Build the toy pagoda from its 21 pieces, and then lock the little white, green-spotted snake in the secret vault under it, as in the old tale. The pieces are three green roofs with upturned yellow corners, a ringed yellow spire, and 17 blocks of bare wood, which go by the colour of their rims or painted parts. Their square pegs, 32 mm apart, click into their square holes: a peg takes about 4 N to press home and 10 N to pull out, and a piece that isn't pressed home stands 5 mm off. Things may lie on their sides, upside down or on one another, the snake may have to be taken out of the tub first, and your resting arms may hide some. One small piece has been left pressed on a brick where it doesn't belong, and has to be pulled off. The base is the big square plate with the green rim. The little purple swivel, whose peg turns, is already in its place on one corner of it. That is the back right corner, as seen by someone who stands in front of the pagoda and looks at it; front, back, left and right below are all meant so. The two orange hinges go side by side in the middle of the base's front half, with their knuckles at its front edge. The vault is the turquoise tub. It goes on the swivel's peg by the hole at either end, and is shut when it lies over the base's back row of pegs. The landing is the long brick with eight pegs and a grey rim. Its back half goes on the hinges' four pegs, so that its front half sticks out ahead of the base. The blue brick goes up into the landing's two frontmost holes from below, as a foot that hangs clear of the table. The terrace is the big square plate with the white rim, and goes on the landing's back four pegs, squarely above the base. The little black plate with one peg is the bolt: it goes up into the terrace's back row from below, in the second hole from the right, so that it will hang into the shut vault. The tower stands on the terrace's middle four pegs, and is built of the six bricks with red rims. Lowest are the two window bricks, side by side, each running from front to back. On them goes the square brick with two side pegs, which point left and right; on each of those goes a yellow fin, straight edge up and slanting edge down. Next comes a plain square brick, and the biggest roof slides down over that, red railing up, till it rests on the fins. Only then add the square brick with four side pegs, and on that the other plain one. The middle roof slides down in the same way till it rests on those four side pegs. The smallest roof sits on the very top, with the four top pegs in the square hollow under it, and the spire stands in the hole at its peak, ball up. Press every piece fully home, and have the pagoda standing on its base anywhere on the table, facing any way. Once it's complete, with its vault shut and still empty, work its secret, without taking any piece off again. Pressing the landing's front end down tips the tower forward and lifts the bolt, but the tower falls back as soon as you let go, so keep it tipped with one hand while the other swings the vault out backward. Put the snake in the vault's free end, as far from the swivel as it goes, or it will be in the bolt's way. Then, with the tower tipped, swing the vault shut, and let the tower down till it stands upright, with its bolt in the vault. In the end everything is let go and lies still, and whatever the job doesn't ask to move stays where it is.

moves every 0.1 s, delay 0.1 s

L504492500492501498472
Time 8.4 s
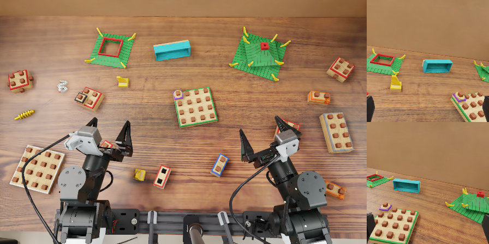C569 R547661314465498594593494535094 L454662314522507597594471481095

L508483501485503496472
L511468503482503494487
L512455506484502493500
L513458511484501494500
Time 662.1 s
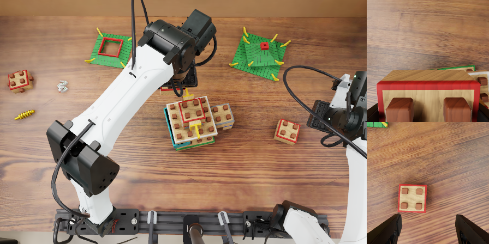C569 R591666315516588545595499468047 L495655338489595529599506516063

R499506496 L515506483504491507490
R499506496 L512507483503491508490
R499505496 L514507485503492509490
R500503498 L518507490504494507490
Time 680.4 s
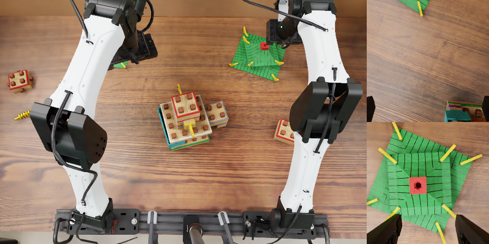C569 R574680388500592540600499502047 L463660359489597520592503539094

R491513500497497500500 L490512523500507491500
R491512500497497500500 L495511518499507491500
R491512500497497500500 L496512518500507491500
R491512500497497500500 L494512519501508491500
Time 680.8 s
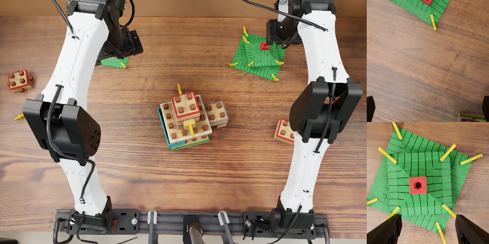C569 R574680388500592540600499502047 L453662364489597520592502539094

R491512500497497500500 L488513520501507492500
R491512500497497500500 L495514516499507492500
R492509501498497500500 L495515516500507492500
R494502501 L492513518501507492500
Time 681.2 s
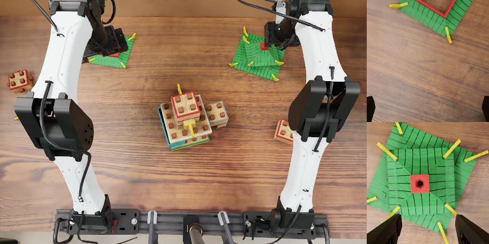C569 R573684387500593537600499503047 L442665367489597521592502540094

R497497502 L485512519502507492500
R499495502 L493512516501507492500
R499495502 L493512516502507492500
R499495502 L491510517503507492500
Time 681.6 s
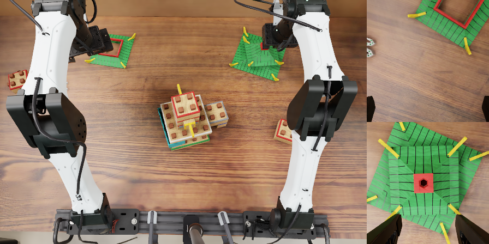C569 R572685387499593536600499504047 L431667370489597520592502540094

R499495502 L484512518503507492500
R499495502 L491511516503507492500
R499495502 L491512516503507492500
R499496501 L490511515504508492500
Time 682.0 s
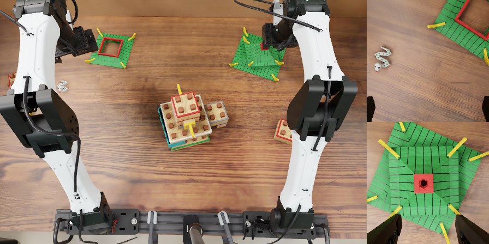C569 R572684388499593537600499504047 L420669371489597521591502541094

R499497501 L484513516504508492500
R499497501 L491512514504507492500
R499497501 L491512514504507493500
L489512514504508493500
